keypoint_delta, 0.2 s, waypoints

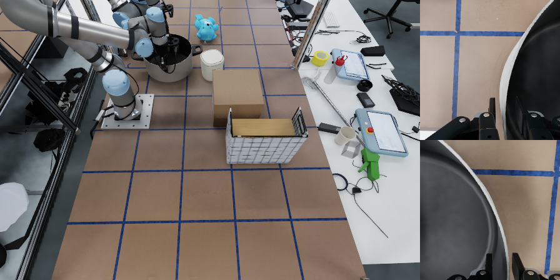R -246 862 995, 0 100 0, 5 0 -100, 25. L -259 862 1290, 24 97 1, 5 0 -100, 26. Camera 985, 1 86 51, 100 -1 0

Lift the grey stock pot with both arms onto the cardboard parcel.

R500504501500500504500500495 L500504500500500496500500504
